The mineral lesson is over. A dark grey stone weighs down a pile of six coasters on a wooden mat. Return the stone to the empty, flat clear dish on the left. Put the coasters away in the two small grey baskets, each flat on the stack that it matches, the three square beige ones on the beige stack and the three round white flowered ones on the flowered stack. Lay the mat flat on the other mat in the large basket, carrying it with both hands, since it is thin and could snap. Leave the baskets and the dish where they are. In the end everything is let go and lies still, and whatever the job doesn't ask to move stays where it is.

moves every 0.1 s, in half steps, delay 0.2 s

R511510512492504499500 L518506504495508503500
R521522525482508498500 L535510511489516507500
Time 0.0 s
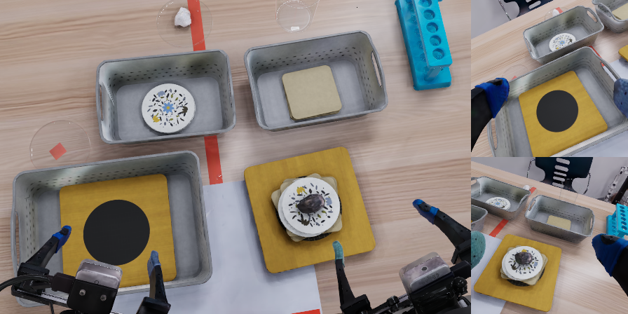C572 R536673290457522588588488546095e561631201 L458683284515537592594523475095e450641188

R538534548470514496500 L564516521482530512494
R548542563460518495500 L585516530480540515494
R556548574456520494500 L600518534477548517491
R560550581454520494500 L606520539476550517494
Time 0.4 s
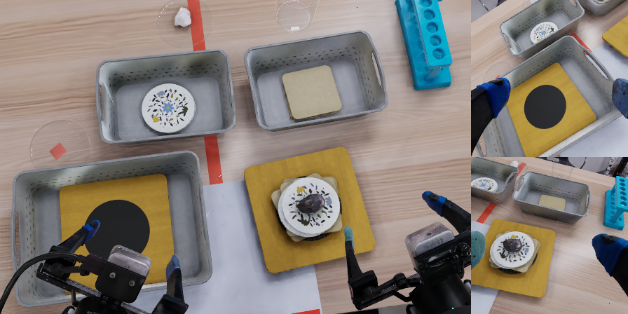C572 R542681296466540585591494540095e563635204 L467688285525550583587525458091e449645192

R560548579457520492500 L607520541476550517491
R557546572459520492500 L609522541474550517494
R546542561462518495500 L609522541473550519492e529552643
R541540554468516496500 L605522543476548517494e530532649
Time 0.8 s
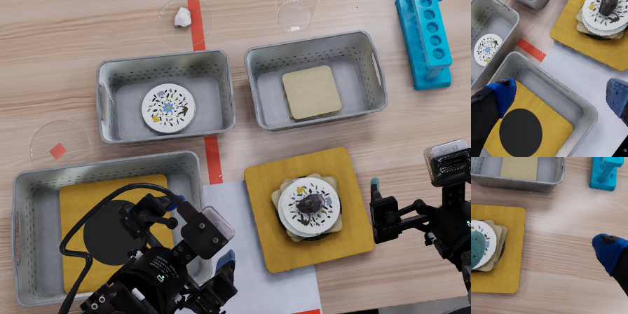C572 R554691311480568571596500527095e568647219 L487695291542571556563522425080e451659211

R533534543474512496500 L592522537479546517493
R528528534476510497500 L584520532478540515495
R519522523482508498500 L573522526480534513494e535482610
R516516518488506500500 L564520523482530514500e524472602
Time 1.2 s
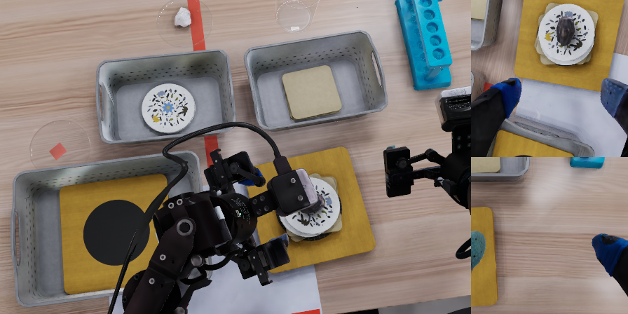C572 R562700322490584554599501516095e570653237 L509701298546586521529508405070e460665239

R507512505492504501500 L542526520488522513500
R504504501 L534526517491516507500
R499504496 L515524506495510503500
R498504498 L501518506
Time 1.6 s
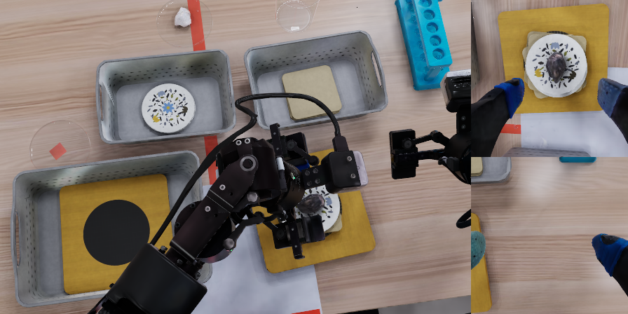C572 R565701324492586550599502513095e570654243 L520706301543590504512499401066e465661255

R498504498 L502508502e486492516
R498504498 Le486494514
R500504498 L495500507
L497498504
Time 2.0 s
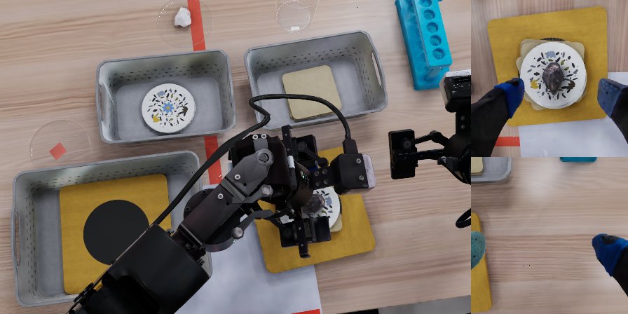C572 R564701324492586550599502513095e570654243 L521708301542591503510499400066e464659259

hold
hold
hold
hold
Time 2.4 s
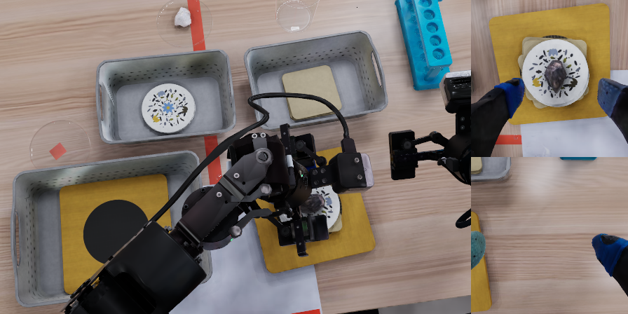C572 R565702324492586550599502513095e570654243 L520708301542591503510499401066e463659260

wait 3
L504510503
L505518505
L501528504
L506530503e495486524
L504528501e493486525
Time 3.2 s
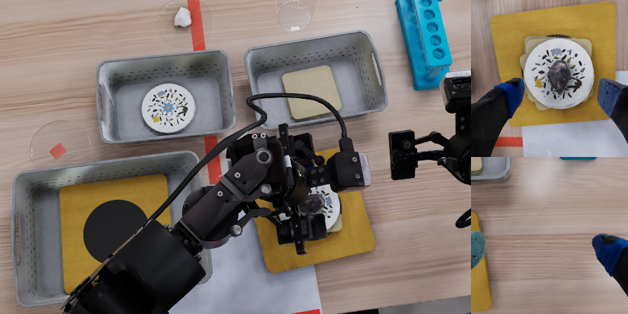C572 R565702324492586550599502513095e570654243 L520711302542591504510500401066e463658261

L494526503
L494520501
L498514498
L500506500500500502460e494492513
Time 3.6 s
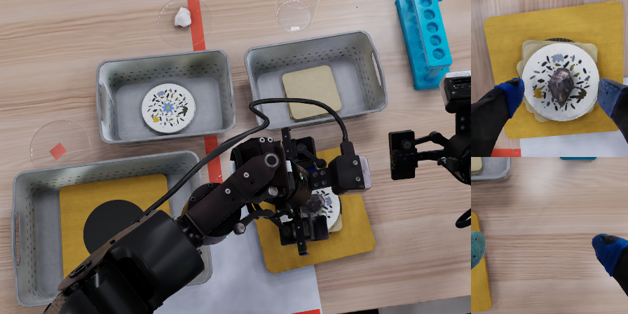C572 R565702324492586550599502513095e570654243 L521716302542591504510499401066e463656264

L502502498500500502460e494492513
L498500502500500502460
L496502501500500500467
L498502500500500500476
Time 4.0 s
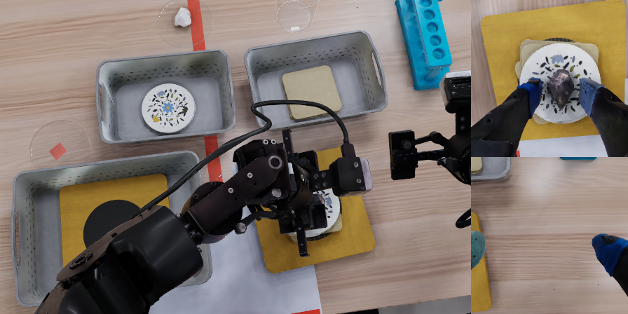C572 R565702324492586550599502513095e570654243 L521716302542591504510499401025e462656265

L498502500500500500476
L498502498500500500476
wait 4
L498484500
L500468500
L483440508498488498490
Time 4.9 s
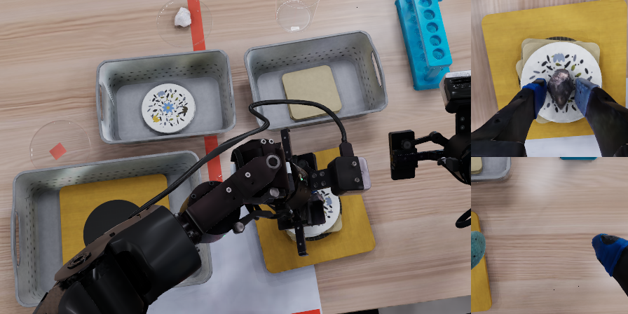C572 R565702324492586550599502513095e570654243 L521716303541591504510500401025e461656265

L462422515499478496490e444492509
L418446527500458498490e420496493
L384474537502446502490
L370492535500440500490
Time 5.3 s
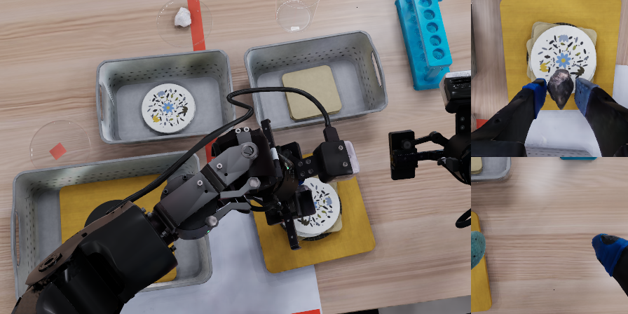C572 R565702324492586550599502513095e570654243 L513706304540591508523498403025e453656265

L373498529498440500490
L375496529496440499490
L375496531498438498490
L373498531498438500490
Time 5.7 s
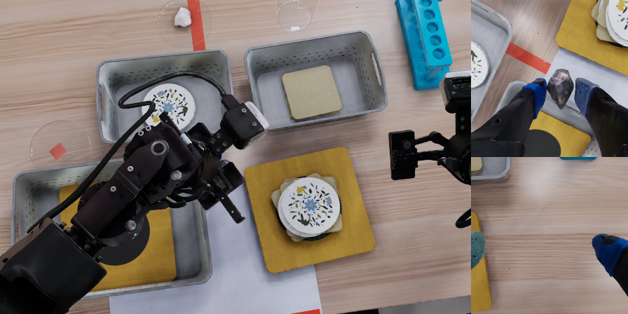C572 R565702324492586550599502513095e570654243 L486704311531592523562499421025e438655258

L373498531498438500490
L372498533498438500490
L368500533498438500490
L370502533498438500490
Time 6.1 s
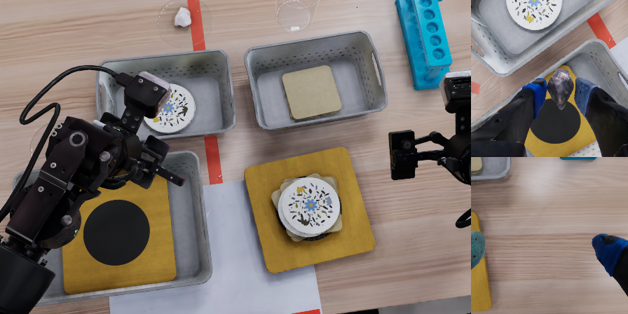C572 R565702324492586550599502513095e570654243 L457703318515593534592499461025e430653253

L368500533498438500490
L393524530500450500490
L418550527502460500490e523506523
L464574509498478498490e535514523
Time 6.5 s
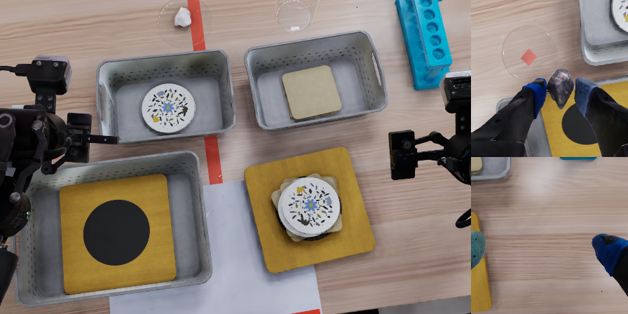C572 R565702324492586550599502513095e570654243 L431706324499593536600500501025e428652254

L500580502499494496490
L510568503
L506556503
L506536503
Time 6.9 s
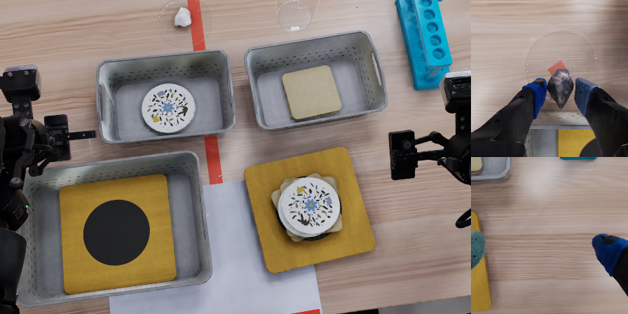C572 R565702324492586550599502513095e570654243 L426721324496594535599500511025e433653257

L508524503
L509510505500500498522
L511502506500500498522
L509498507502502498517
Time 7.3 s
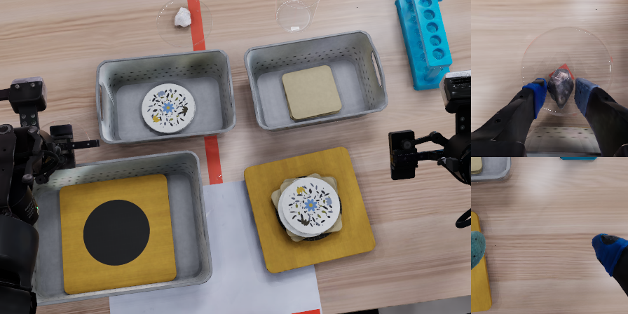C572 R565702324492586550599502513095e570654243 L425726324495594534599501512027e435653260

L509500505
L509500505
L510500503
L508498503
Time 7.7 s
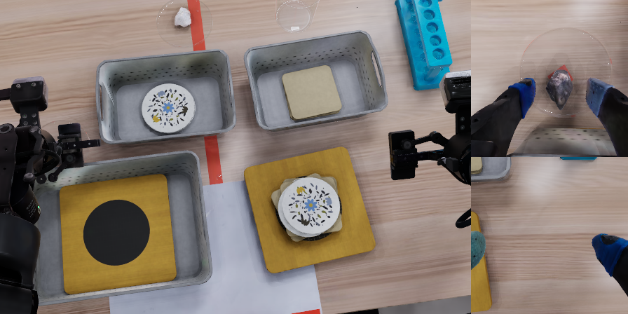C572 R564702324492586550599502513095e570654243 L425727324496594535599501512046e436653261

L504500503
hold
hold
hold
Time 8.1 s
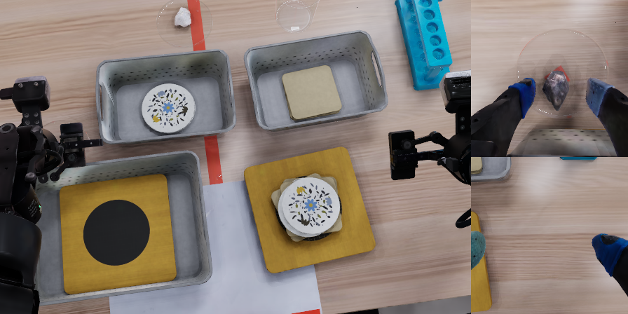C572 R564702324492586550599502513095e570654243 L426726325496594535599500511046e436653260

hold
L500482500
L500464500
L498428502
L497406494
L542408490504512499507
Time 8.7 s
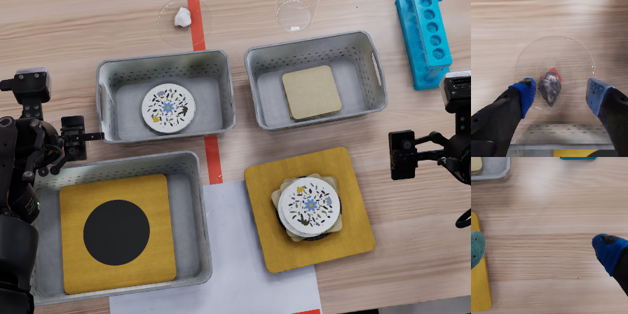C572 R564702324492586550599502513095e570654243 L427721326497593535600500510046e434653259

L584422479506526497507
L620464464507536495510
L628492461508538497507
L633508456504538499511
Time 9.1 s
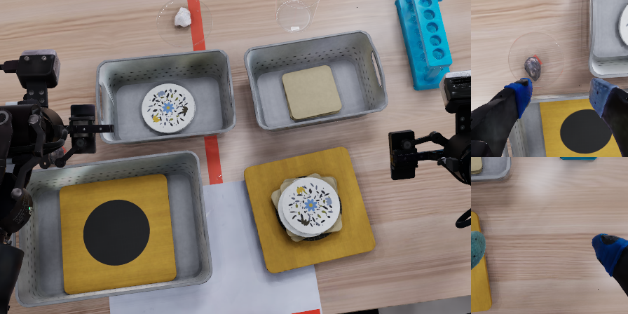C572 R564702324492586550599502513095e570654243 L441702323504592540600498495055e430654252

L639504458505538497508
L637502458507538495511
L635504456507538495508e544524490
L637504456506538497511e551524495
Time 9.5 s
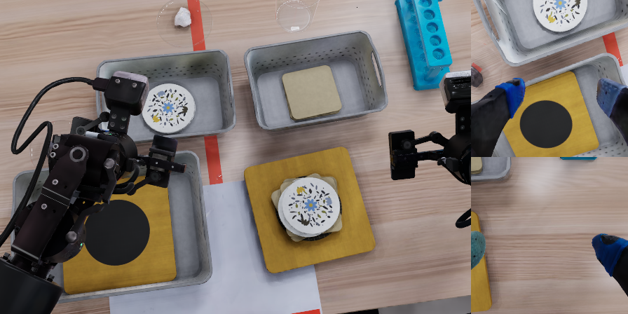C572 R564702324492586550599502513095e570654243 L464703317514590542596498472067e434657249

L639502456505540495508
L635502458505540495511
L628502461506536497508
L618506464504534499509
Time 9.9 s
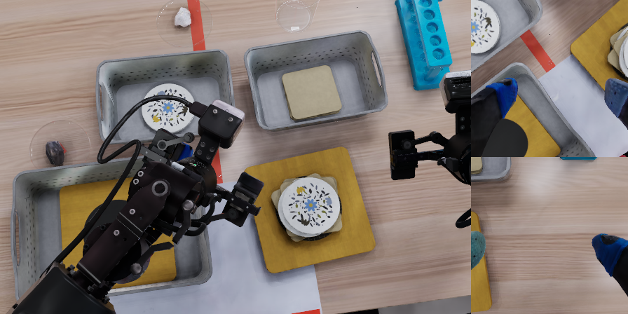C572 R564702324492586550599502513095e570654243 L491703309527587541585498447081e443661249

L608506466504532499506
L580524477504524499506
L561540484504518499500
L526554489500508502500
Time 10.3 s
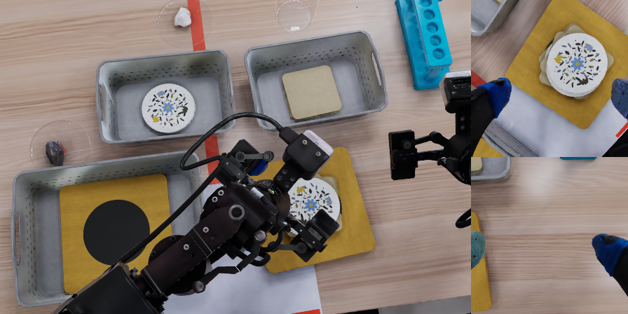C572 R564702324492586550599502513095e570654243 L517705302541584537569499427092e454663251

L505554491
L497542495
L497532492
L501516494e495496509
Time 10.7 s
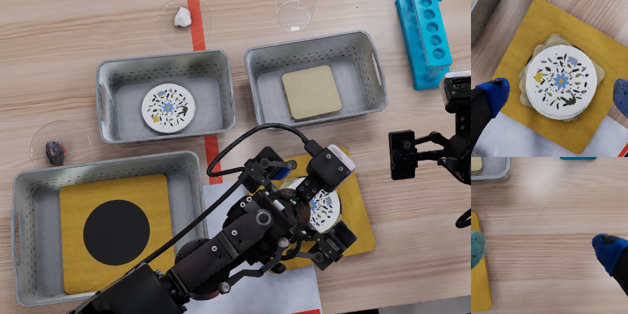C572 R564702324492586550599502513095e570654243 L520713302541584536566500425094e458663252

L501508494e495496509
L496502501
L491504505
L492504503
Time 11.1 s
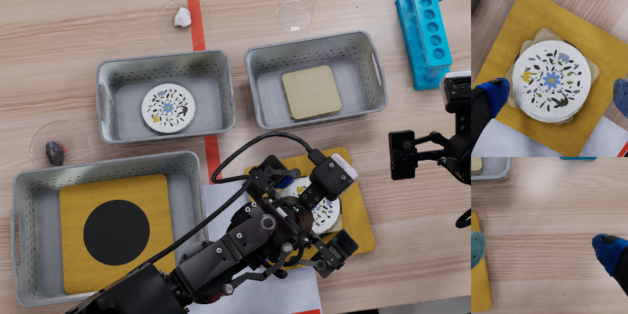C572 R564702324492586550599502513095e570654243 L522715300542584534565498424094e458663252

L492504501
L494504501
hold
hold
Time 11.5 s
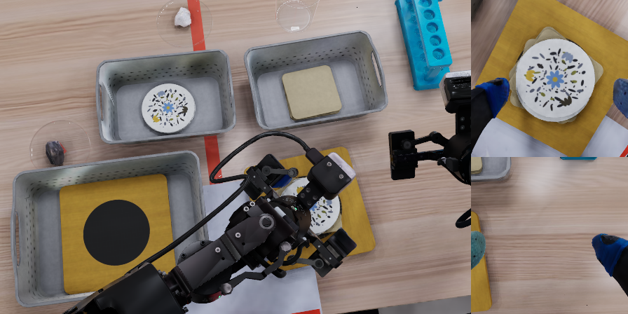C572 R564702324492586550599502513095e570654243 L521716301541584535565499424094e458662253

hold
L497506504
L497514508
L499514506
L502510502
L508502499500502498495
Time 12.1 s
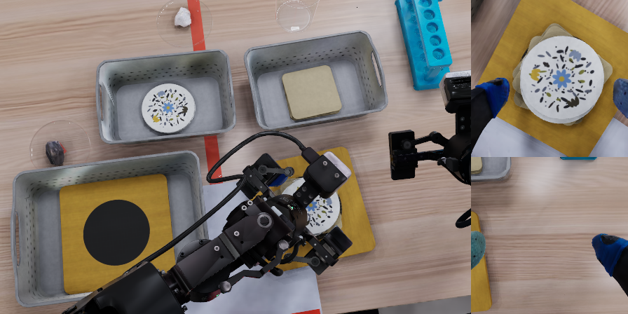C572 R564702324492586550599502513095e570654243 L519718302540585535566500425094e458662253

L508498499500502498495
L508498499500502498492
L508498499500502498492
L506496497500500500492
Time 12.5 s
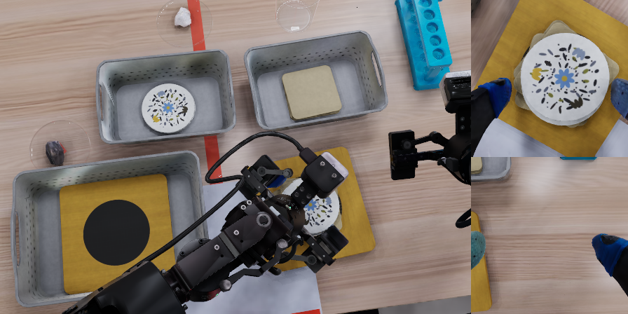C572 R564702324492586550599502513095e570654243 L519719302540584535566500425089e458662253

L504496499500500500492
L504498499500500500492
L502500498500500500495
L502500498500500500495
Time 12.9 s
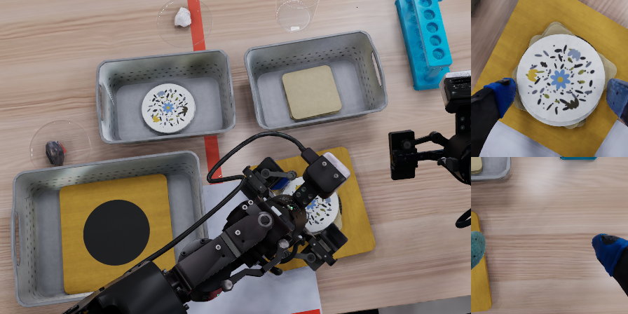C572 R564702324492586550599502513095e570654243 L520719302540584535566500425082e458662253

L500500500500500500506
hold
hold
hold
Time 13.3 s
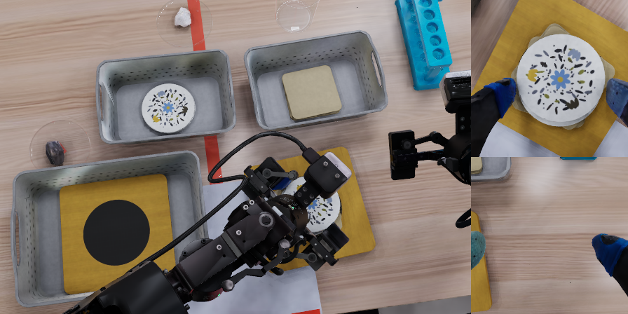C572 R564702324492586550599502513095e570654243 L520719302541584535566500425082e458662253

L500500500500500500514
L500500500500500500514
L500500500500500500509
hold
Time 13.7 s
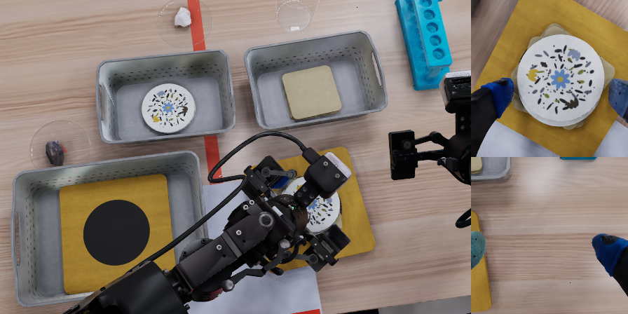C572 R564702324492586550599502513095e570654243 L520719302541584535566500425093e458662253

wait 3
L502498502
L504496503
L504496503500500500495
L499498504500500500495
L497500504500500500492
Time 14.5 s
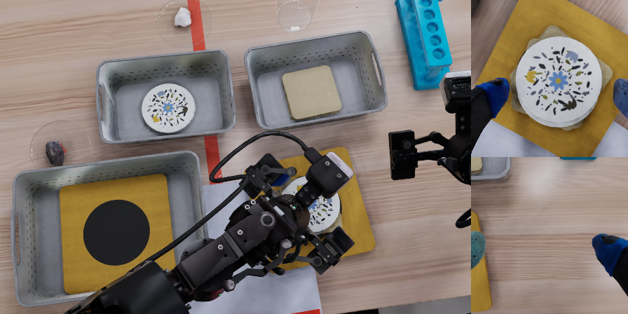C572 R564702324492586550599502513095e570654243 L521718302541584535566500425093e459662253

L498500502500500500492
L498502502500500502492
L498502502500500500492
L498500502500500500492
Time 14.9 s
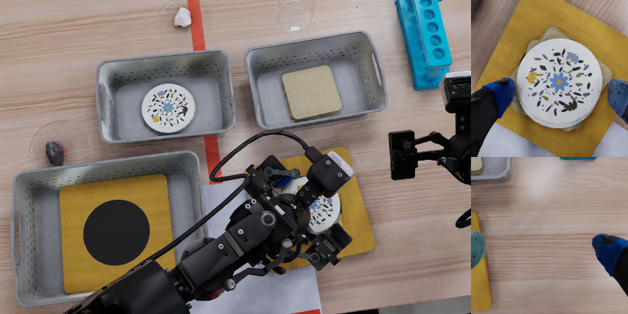C572 R564702324492586550599502513095e570654243 L521718302541584535566500425082e459662253

L498500500500500500495
L500500500500500500495
L500500500500500500506
hold
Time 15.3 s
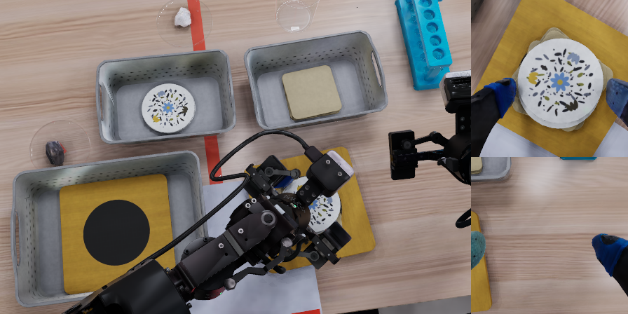C572 R564702324492586550599502513095e570654243 L521718302541584535566500425082e459662253

hold
hold
L500488500
L500476500
L495448505500496500500
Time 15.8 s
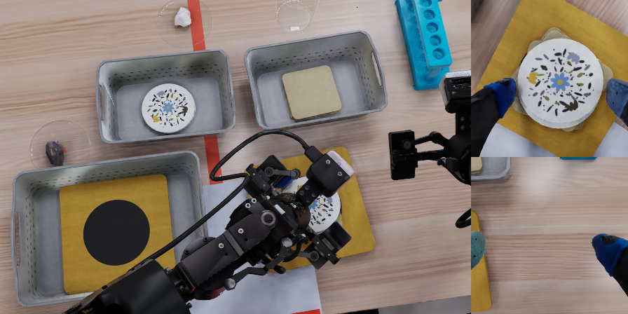C572 R564702324492586550599502513095e570654243 L521718302541584535565500424082e458662253

L488428513500492500500
L454436544503474496500
L418456568503458496500
L388482582502446502500e460490513
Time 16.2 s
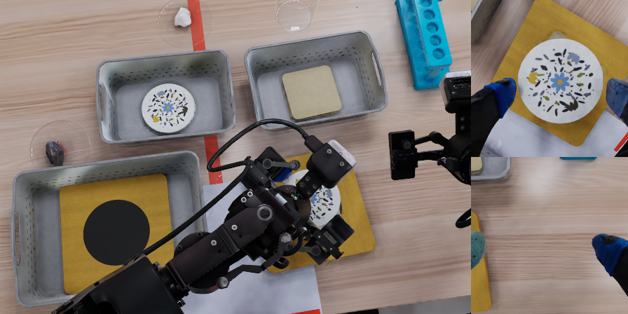C572 R564702324492586550599502513095e570654243 L519708304539585536569499428082e456662254

L387492586502444500500e470488516
L387496588502444500500
L383500587500442502500
L383500585500442502500
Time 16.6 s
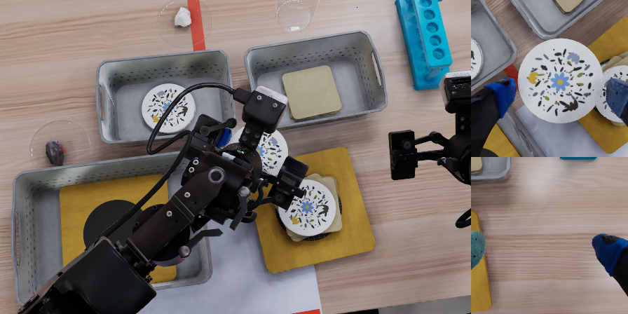C572 R564702324492586550599502513095e570654243 L495704321521584550593499462082e450660257

L385500585500442500500
L405522572500450500500
L425542558500460500500
L460568525498478500500
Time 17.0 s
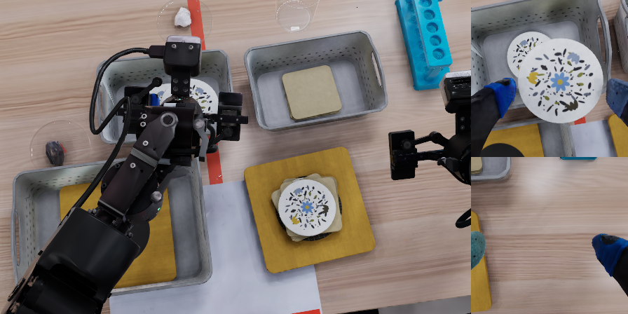C572 R564702324492586550599502513095e570654243 L473705338499584555600501501082e451657263

L483580506498492500500
L501576494
L499562494
L500538500
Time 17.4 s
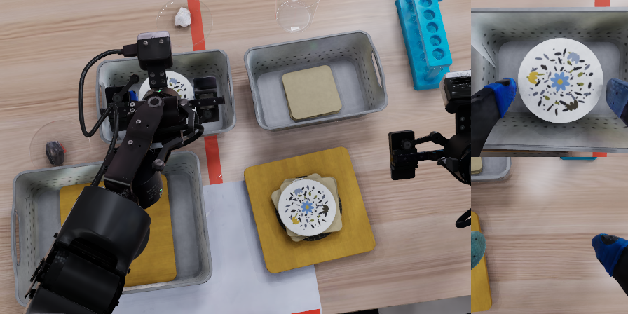C572 R564702324492586550599502513095e570654243 L468720341494584554599500510082e457654267

L500526498
L502512500500500500514
L502504500500500500514
L504500501500500498509
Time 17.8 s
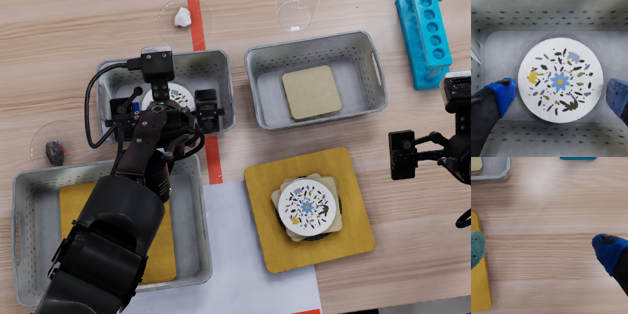C572 R564702324492586550599502513095e570654243 L467725341493584554599501511086e461651271

L506498501
L504500501
hold
hold
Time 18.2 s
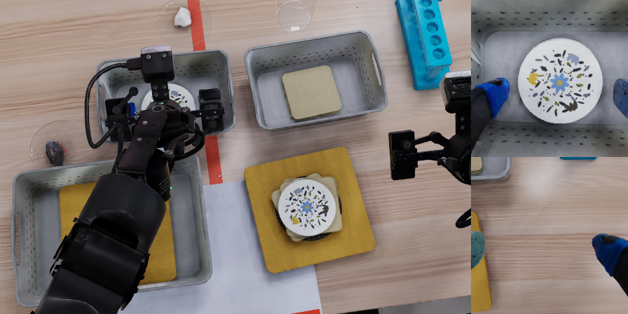C572 R564702324492586550599502513095e570654243 L468725341494584554599500511094e462651271

hold
hold
hold
hold
hold
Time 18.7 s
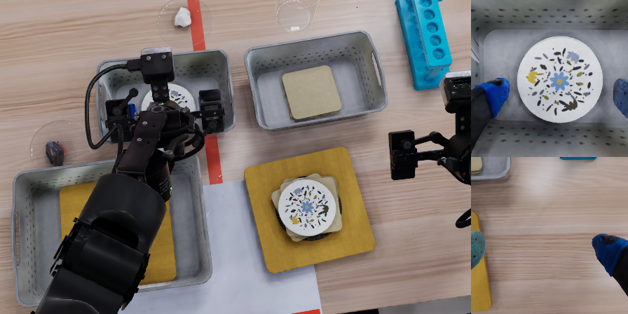C572 R564702324492586550599502513095e570654243 L468726341494584553599500511094e462651271

hold
L500484500
L500468500
L498434502
L497414492
L534412474504520501500
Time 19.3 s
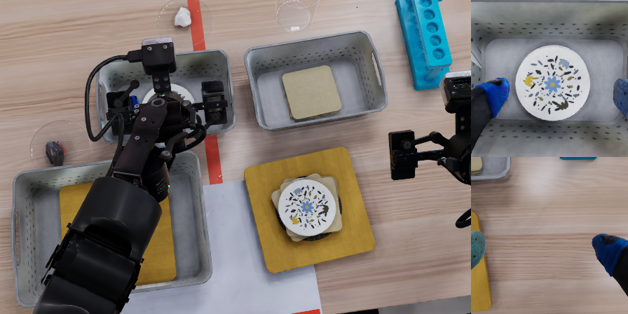C572 R564702324492586550599502513095e570654243 L469718342495585553599499511094e457654268

L570424449504538501500
L594468420498550500500
L600492415500554500500
L601508409498556502500
